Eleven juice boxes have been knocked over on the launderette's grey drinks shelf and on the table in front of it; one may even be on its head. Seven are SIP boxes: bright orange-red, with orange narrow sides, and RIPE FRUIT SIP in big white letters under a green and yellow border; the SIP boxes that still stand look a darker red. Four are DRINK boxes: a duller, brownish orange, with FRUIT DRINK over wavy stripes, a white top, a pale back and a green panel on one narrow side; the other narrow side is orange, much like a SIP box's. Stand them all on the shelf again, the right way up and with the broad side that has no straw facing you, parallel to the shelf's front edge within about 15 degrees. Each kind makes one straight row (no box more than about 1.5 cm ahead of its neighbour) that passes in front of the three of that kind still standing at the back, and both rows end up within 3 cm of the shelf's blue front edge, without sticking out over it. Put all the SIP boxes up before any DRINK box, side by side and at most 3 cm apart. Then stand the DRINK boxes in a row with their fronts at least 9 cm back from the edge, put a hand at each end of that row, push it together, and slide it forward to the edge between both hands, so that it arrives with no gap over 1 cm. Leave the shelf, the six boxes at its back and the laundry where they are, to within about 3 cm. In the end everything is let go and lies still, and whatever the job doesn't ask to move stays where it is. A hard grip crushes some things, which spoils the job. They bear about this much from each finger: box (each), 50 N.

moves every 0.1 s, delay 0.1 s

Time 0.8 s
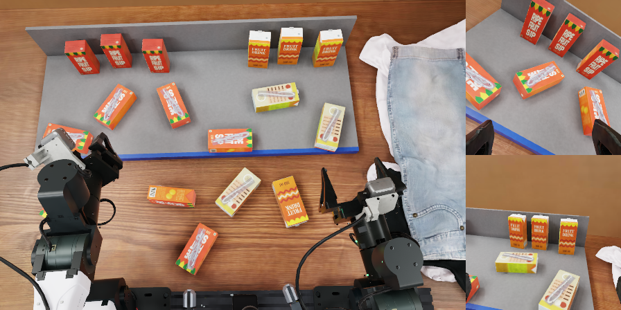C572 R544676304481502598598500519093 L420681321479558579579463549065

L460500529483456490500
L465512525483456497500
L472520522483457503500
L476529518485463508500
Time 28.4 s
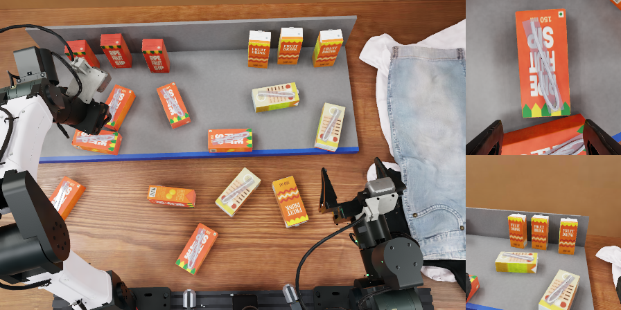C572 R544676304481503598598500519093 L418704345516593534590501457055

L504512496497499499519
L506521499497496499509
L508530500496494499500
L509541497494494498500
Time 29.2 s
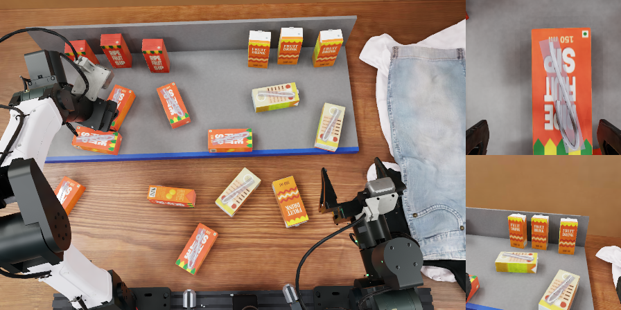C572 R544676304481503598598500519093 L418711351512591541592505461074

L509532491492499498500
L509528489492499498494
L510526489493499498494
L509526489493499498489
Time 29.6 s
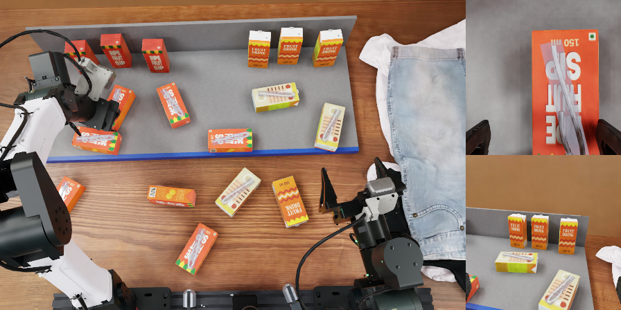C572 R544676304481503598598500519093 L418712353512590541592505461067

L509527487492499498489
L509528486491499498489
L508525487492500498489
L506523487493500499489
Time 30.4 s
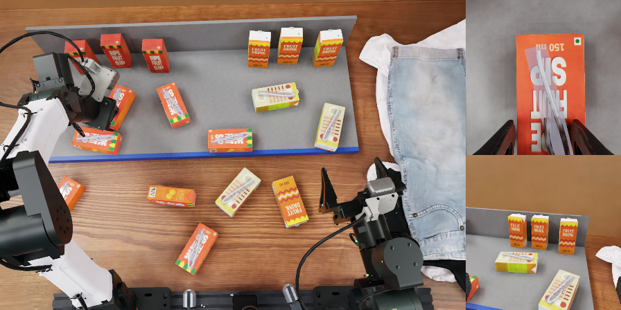C572 R544676304481503598598500519093 L421713352516590541592501461036

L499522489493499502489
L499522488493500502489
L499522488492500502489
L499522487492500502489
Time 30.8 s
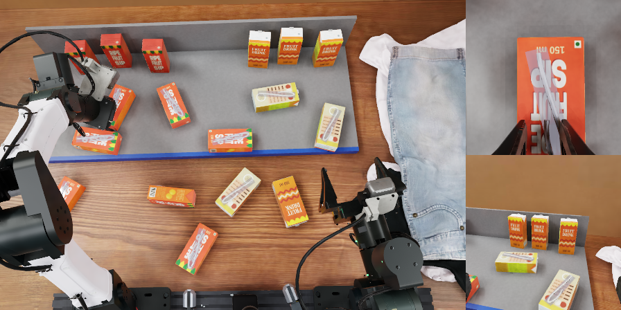C572 R544676304481503598598500519093 L421713353516590541592501461018

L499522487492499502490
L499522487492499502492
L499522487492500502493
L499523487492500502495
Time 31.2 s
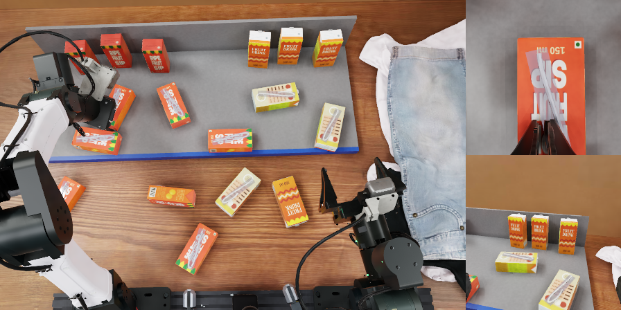C572 R544676304481503598598500519093 L421713353516590541592501461004

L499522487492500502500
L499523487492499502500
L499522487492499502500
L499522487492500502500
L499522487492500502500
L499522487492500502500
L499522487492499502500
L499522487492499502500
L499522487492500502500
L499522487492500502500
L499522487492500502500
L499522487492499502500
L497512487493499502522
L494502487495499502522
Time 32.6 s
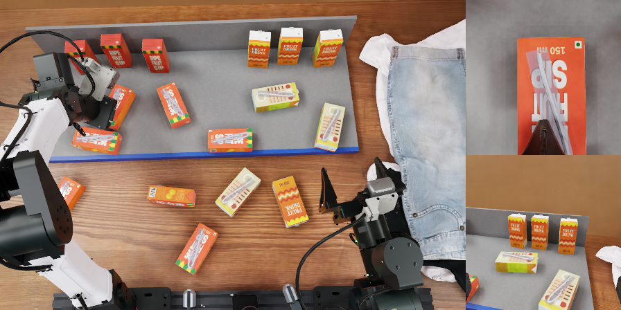C572 R544676304481503598598500519093 L420713353516590542592502461015

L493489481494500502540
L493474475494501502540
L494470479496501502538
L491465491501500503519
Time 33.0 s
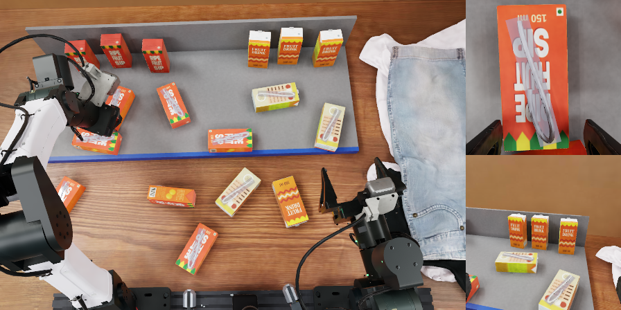C572 R544676304481503598598500519093 L421712344516594530592496461068

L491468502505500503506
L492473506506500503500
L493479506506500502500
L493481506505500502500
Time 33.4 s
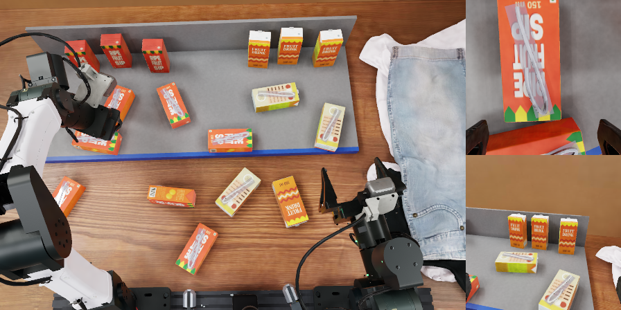C572 R544676304481503598598500519093 L421709343516594530592497461074

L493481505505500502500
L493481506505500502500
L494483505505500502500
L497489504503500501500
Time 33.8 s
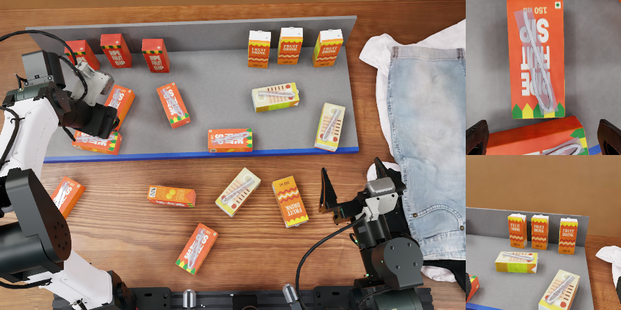C572 R544676304481503598598500519093 L419705344514593534592500462074

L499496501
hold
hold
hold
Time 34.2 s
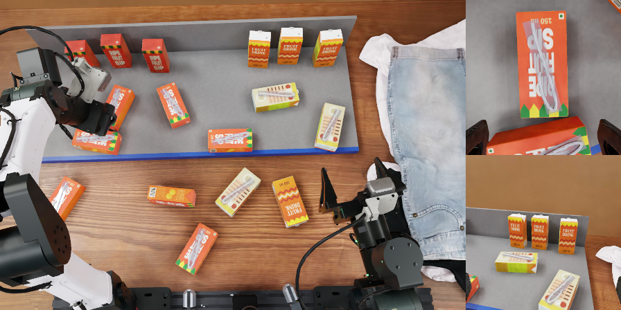C572 R544676304481503598598500519093 L419704345514593535592501461074

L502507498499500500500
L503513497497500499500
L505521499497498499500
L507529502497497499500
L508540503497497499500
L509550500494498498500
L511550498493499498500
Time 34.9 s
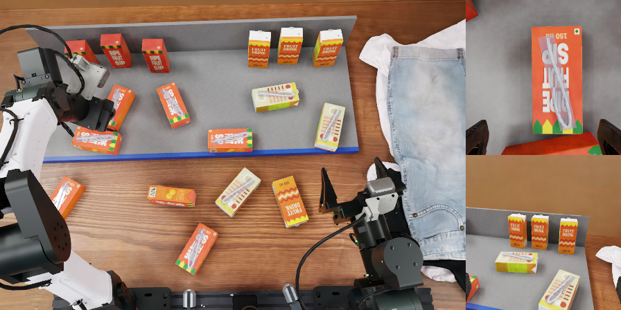C572 R544676304481503598598500519093 L417709349511591539593504464074

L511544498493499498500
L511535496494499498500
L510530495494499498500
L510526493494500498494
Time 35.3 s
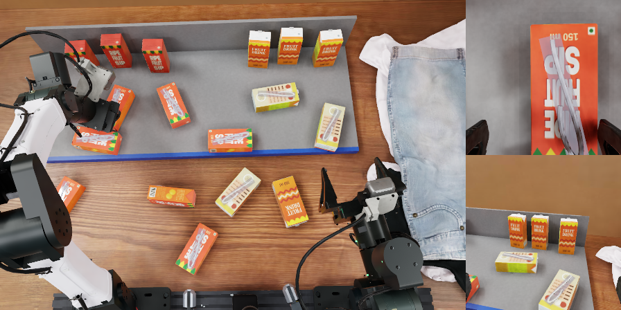C572 R544676304481503598598500519093 L418713351511591539593504464073

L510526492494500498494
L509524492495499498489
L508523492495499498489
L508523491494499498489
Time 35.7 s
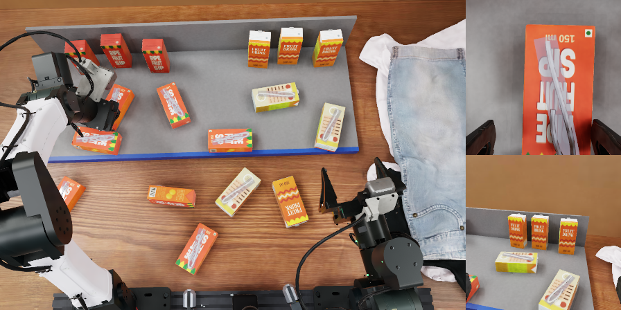C572 R544676304481503598598500519093 L418714352511591540593504464060

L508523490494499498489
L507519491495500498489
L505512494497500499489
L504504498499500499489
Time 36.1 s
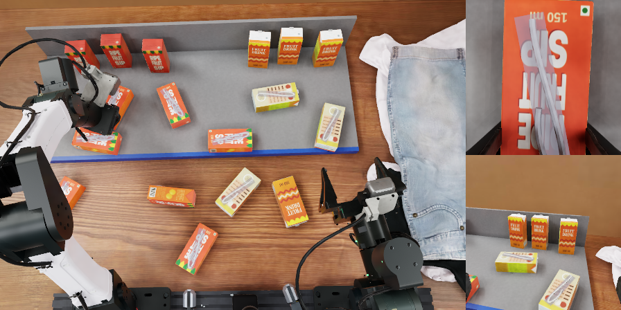C572 R544676304481503598598500519093 L419718349512593536593502464044

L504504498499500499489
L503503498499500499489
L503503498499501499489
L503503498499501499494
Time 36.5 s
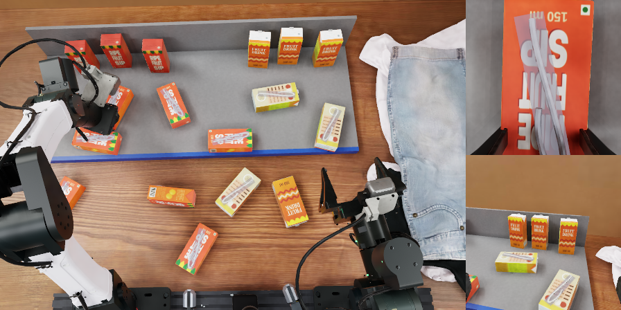C572 R544676304481503598598500519093 L419718350512593536594502465041

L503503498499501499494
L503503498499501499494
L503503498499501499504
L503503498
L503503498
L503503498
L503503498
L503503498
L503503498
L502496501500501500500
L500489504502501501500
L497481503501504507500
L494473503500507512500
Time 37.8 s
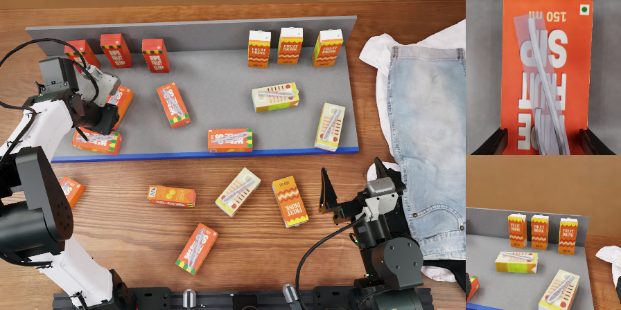C572 R544676304481503598598500519093 L420718349511593534593502464041

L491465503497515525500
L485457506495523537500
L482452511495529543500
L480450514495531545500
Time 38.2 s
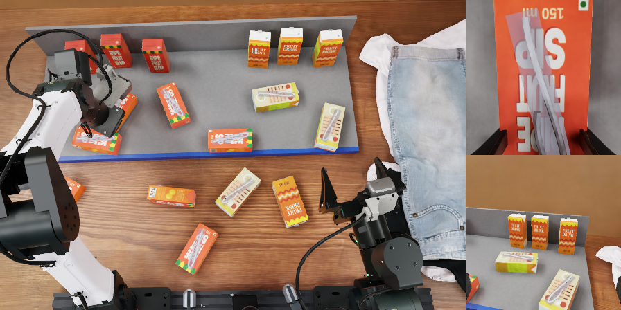C572 R544676304481503598598500519093 L422715345494598521582517445041

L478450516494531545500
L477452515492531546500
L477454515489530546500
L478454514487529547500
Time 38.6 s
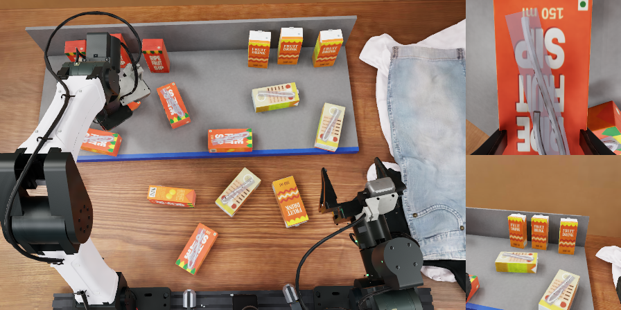C572 R544676304481503598598500519093 L421707346459589517541535416041

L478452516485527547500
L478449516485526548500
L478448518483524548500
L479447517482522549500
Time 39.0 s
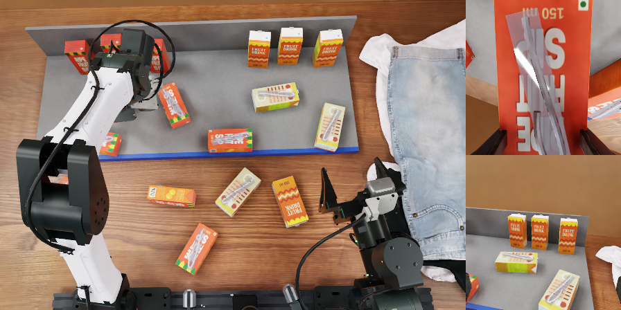C572 R544676304481503598598500519093 L419702348434573518505528404041

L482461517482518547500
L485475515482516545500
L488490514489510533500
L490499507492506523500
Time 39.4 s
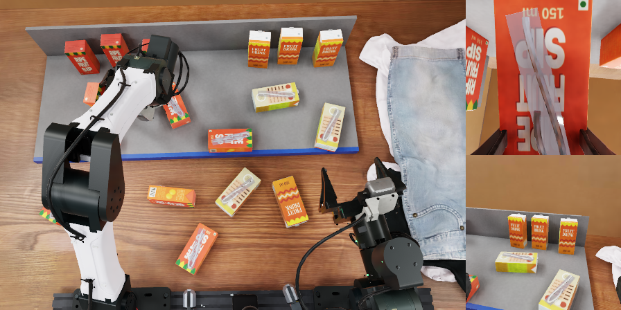C572 R544676304481503598598500519093 L417702352415548523478508403041

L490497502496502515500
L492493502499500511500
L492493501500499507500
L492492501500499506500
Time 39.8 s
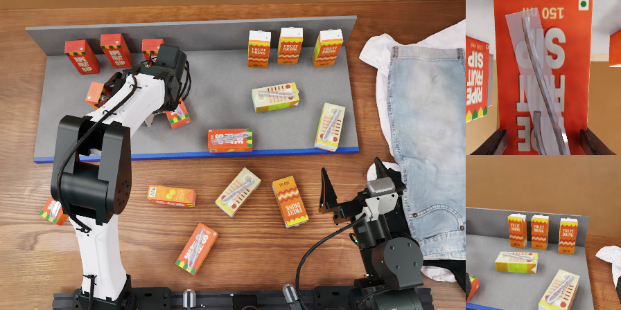C572 R544676304481503598598500519093 L417704353412540524475503403041

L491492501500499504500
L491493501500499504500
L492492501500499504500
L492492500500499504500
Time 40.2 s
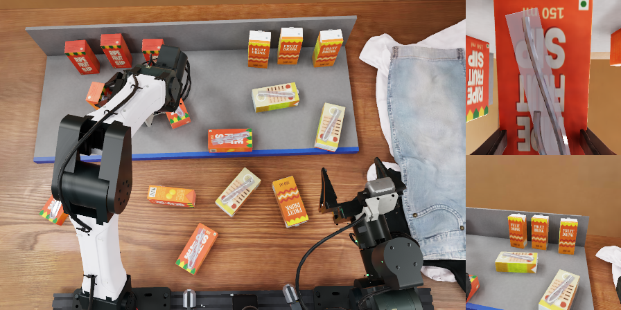C572 R544676304481503598598500519093 L417704353412540524475503403041

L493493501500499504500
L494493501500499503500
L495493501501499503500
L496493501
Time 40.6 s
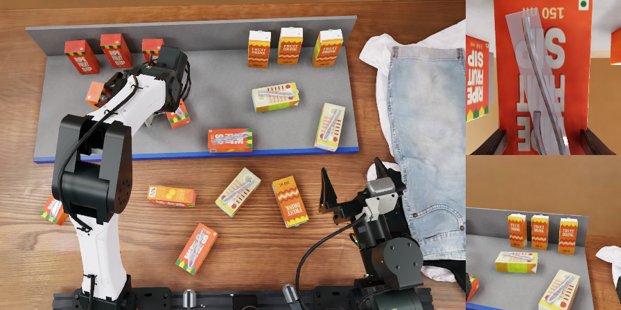C572 R544676304481503598598500519093 L416703353411539524475502403041

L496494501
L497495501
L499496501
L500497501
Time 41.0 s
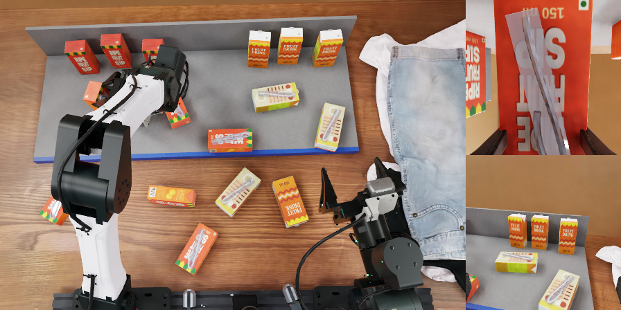C572 R544676304481503598598500519093 L415703353410537523475502403041

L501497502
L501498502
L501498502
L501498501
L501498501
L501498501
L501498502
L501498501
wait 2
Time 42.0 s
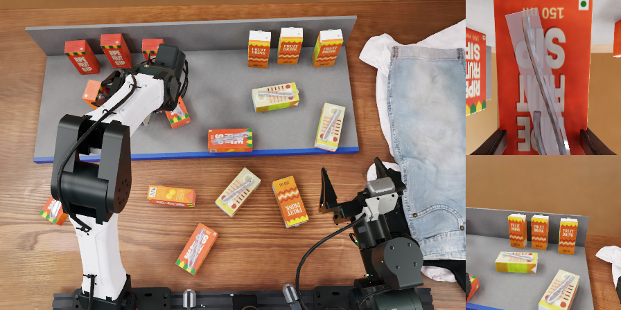C572 R544676304481503598598500519093 L415702353410537524475502403041

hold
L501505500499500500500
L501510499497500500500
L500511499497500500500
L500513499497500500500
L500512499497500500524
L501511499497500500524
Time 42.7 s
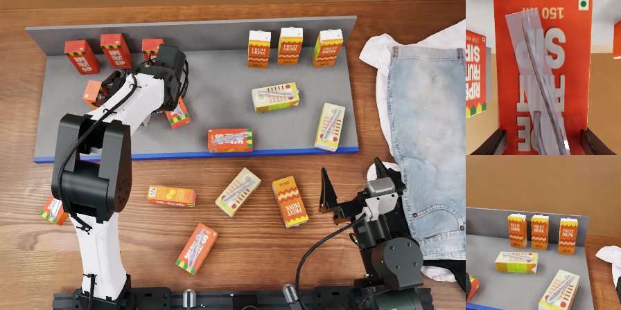C572 R544676304481503598598500519093 L415703353410537523475502403051

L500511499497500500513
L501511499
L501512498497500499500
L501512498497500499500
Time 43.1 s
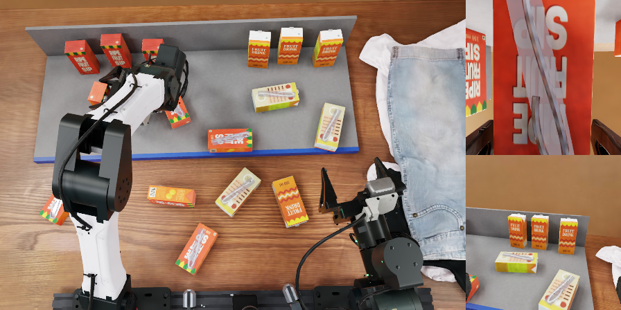C572 R544676304481503598598500519093 L415703353410536523476501403064

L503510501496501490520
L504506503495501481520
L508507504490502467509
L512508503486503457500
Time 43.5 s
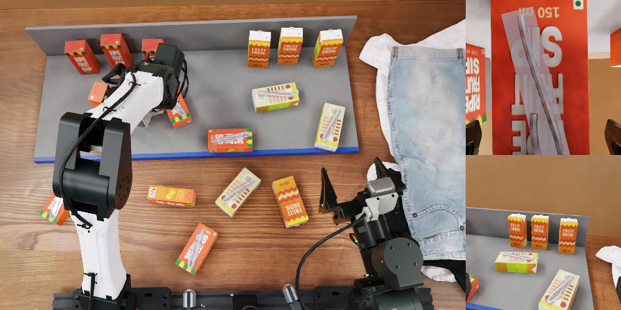C572 R544676304481503598598500519093 L415706353414548519476496403084

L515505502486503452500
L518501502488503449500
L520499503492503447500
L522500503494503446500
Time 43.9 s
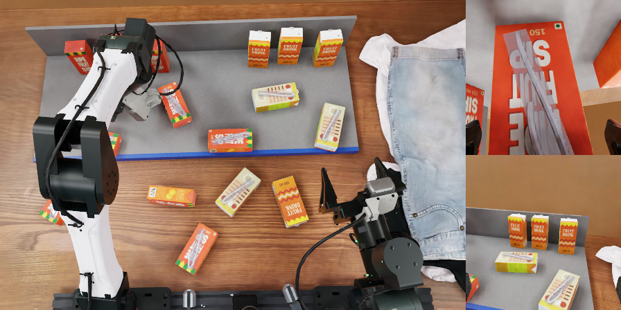C572 R544676304481503598598500519093 L416706353443582506476491403084

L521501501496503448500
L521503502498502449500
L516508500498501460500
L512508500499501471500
